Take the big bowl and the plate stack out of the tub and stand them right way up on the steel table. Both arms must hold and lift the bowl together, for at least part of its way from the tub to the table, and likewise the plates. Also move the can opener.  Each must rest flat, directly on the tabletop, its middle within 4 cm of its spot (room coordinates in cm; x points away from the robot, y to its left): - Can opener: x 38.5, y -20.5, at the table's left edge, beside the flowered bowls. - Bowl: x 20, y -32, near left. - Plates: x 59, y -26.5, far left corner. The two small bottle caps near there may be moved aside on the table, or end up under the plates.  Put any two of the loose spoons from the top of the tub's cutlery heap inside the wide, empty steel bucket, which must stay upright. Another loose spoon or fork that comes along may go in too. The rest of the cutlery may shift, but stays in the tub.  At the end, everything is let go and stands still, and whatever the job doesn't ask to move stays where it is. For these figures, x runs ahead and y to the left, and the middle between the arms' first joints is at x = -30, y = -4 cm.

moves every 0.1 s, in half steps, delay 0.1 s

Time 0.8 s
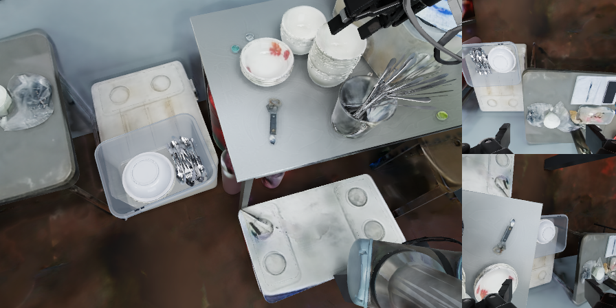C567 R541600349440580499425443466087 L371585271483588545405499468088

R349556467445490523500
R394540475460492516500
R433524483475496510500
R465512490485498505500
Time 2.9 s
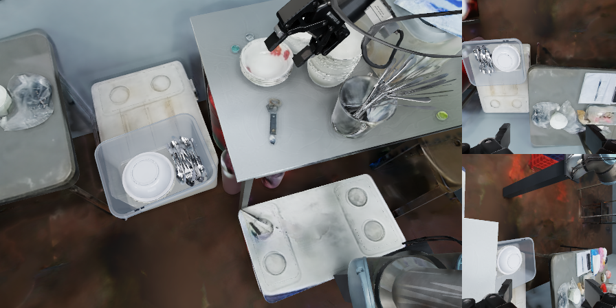C567 R522607346433571477433430477087 L375589291486590541405500468088

L579608735485502490500
L564590685489502493500
L573614694487502493500
L584642703487502493500
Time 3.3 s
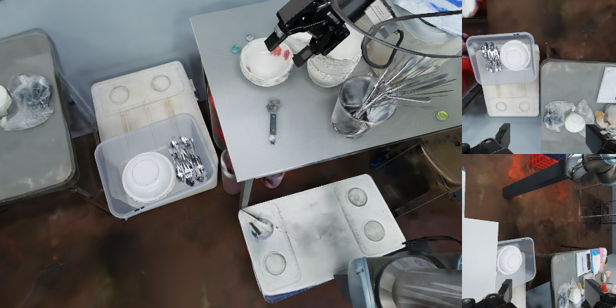C567 R522607346433571477433430477087 L384600316490593536405502469088

L570618662489502493500
L585652677487502493500
L598688687485500492500
L582658649488500495500
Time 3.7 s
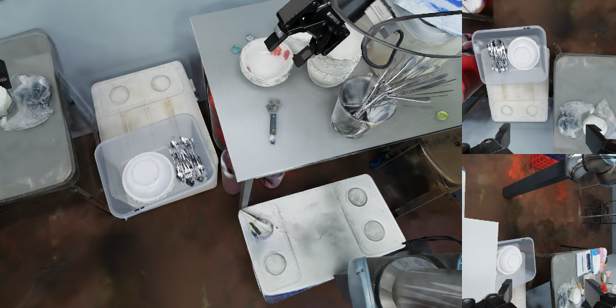C567 R522607346433571477433430477087 L392615335493595531405502469088

L597698658487500493500
L573650614490500495500
L590694626486500495500
L605740631484500494500
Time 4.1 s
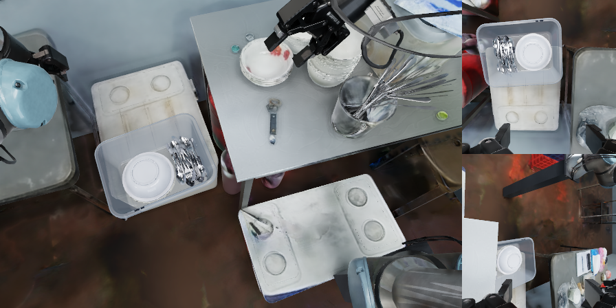C567 R522607346433571477433430477087 L403638355495597525405503469088

L588702605486500495500
L600744604484500494500
L575684572488500497500
L587728571486500497500
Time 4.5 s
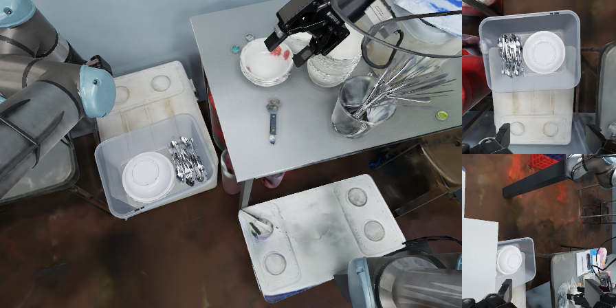C567 R522607346433571477433430477087 L414665369497598519405503469088

L598768562486500497500
L580724548488500497500
L589758537486500497500
L564692522490500497500
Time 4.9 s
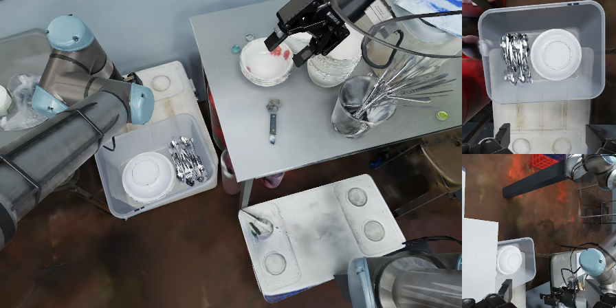C567 R522607346433571477433430477087 L425693376498599514405503469088

L571724513488500497500
L574752501486500499500
L561706496490500499500
L562728484488500499500
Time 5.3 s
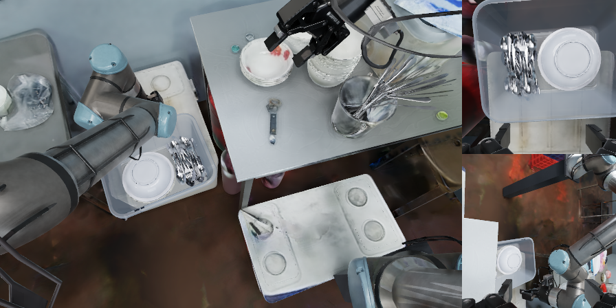C567 R522607346433571477433430477087 L433720377499600508405502469088

L559732474488500499500
L558742464488500499500
L553736455488500499500
L545710452490500499500
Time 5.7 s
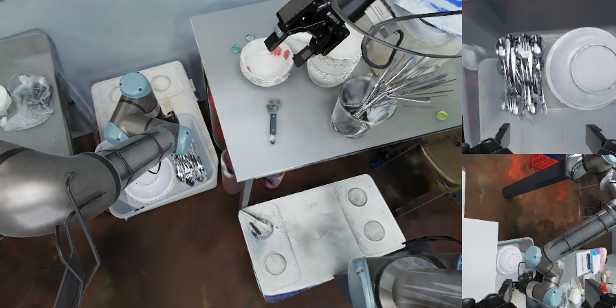C567 R522607346433571477433430477087 L440748374500600504405501469088

L537672455492500499500
L526626464494500499500
L517582476
L510548485
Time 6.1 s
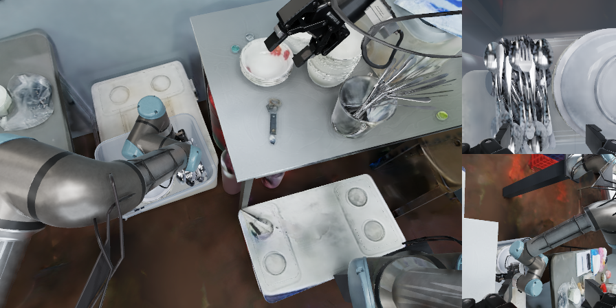C567 R522607346433571477433430477087 L444767369500600500405500469088

L505524492
L504512496
L502506500
hold
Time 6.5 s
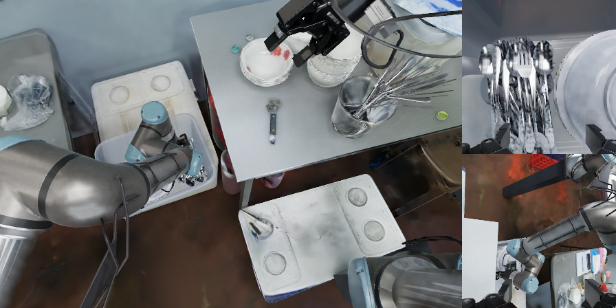C567 R522607346433571477433430477087 L444770368500600500405500469088

hold
L500496502
L500496502
L500496500
L500496500
L500496500
L500496500
hold
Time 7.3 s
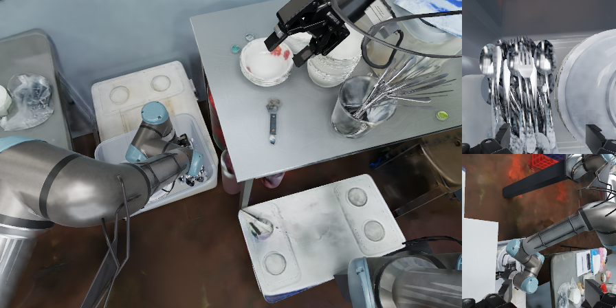C567 R522607346433571477433430477087 L445770368500600500405500469088

hold
hold
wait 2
L501506494500498500460
L501512488500496500460
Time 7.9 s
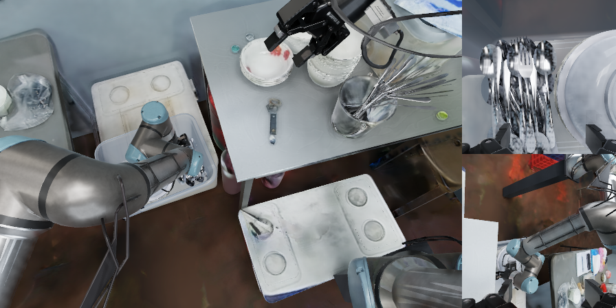C567 R522607346433571477433430477087 L444770368500600500405500469088

L504516484500494500460
L504520480500494500490
L506524477500494500460
L505526474500494500460
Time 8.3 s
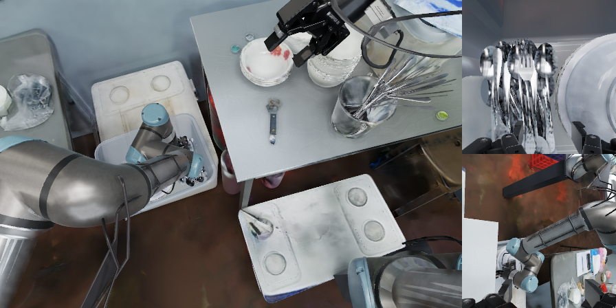C567 R522607346433571477433430477087 L445771366500600500406500466047

L505528474500494500468
L505526474500494500468
L504526476500494500477
L504524476500494500491
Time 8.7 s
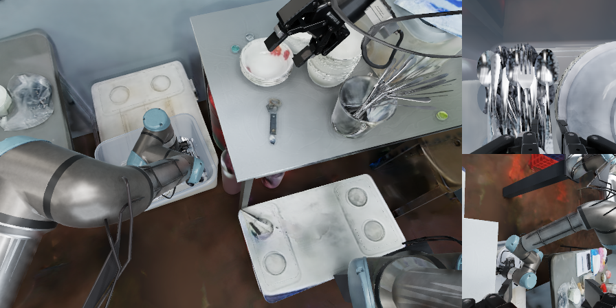C567 R522607346433571477433430477087 L446774363500600500407500464017

L504522478
L504522480500494500500
L504520482
L501516486
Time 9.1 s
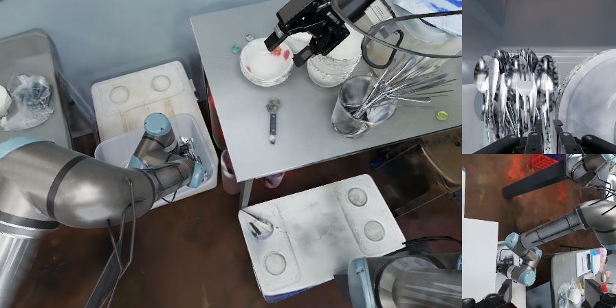C567 R522607346433571477433430477087 L446776361500600500408500462016

L501516490
L501516494
L500516496
L500516498
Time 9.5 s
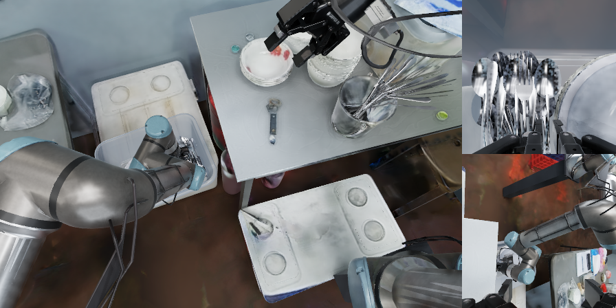C567 R522607346433571477433430477087 L446777360500600500408500461016

L500514500
L500514500
L500512500
L500512500
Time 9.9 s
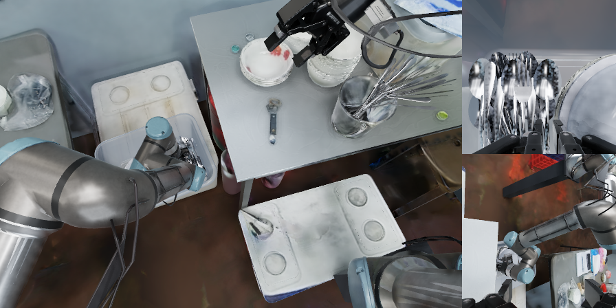C567 R522607346433571477433430477087 L446779360500600500408500461016

L500512500
L500512500
L500512500
L500512500
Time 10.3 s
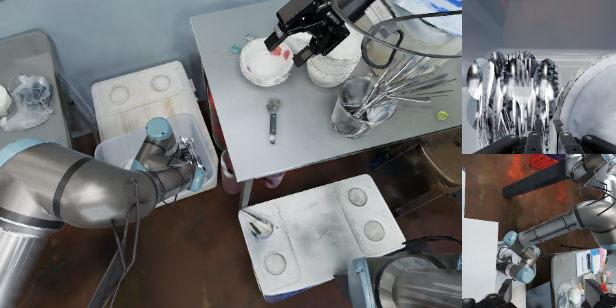C567 R522607346433571477433430477087 L446780360500600500408500461016

L500512500
L500512502
L500512502
L500512502
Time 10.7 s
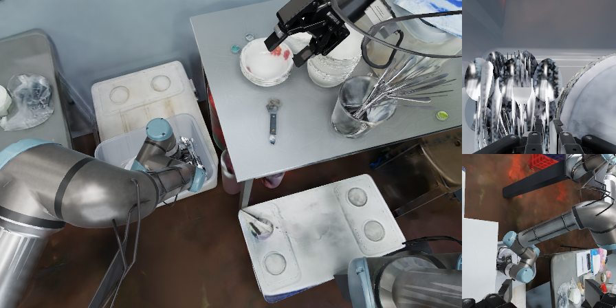C567 R522607346433571477433430477087 L446781360500600500408500461016

L500512500
L500510500
L500508500
L500506500
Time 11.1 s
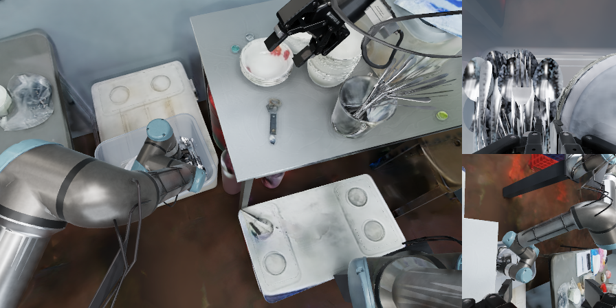C567 R522607346433571477433430477087 L446782360500600500408500461016

L500504500
L500504500
hold
hold
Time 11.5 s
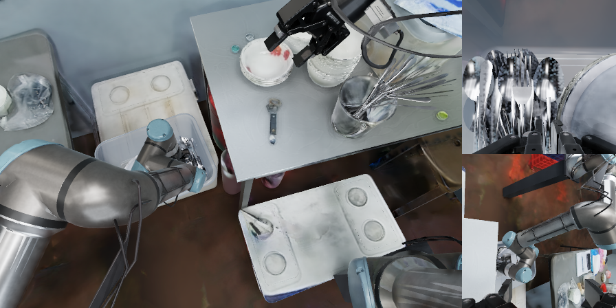C567 R522607346433571477433430477087 L447782360500600500408500461016

hold
R500500500500500500460 L498502498500500500485
R500500500500500500460 L498500498500500500485
R500500500500500500460 L498500498500500500485
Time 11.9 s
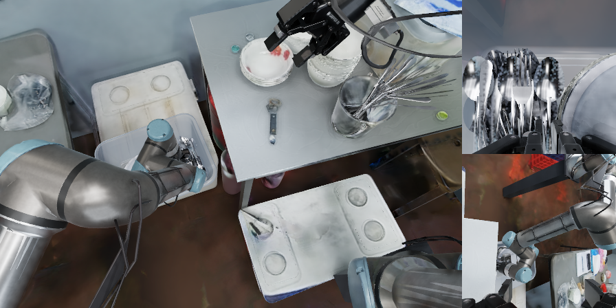C567 R522607346433571477433430477087 L447782360500600500408500461016

L498498498
R500500500500500500460 L498490498500500500495
R500500500500500500473 L498482498
R500500500500500500488 L500476500
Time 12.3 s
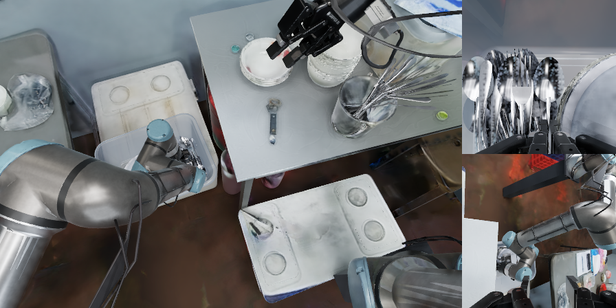C567 R522607346433571477433430477047 L446782360500600500408500461005

R500500500500500500488 L500472502
R500500500500500500494 L502470504
L500472502
L500472502
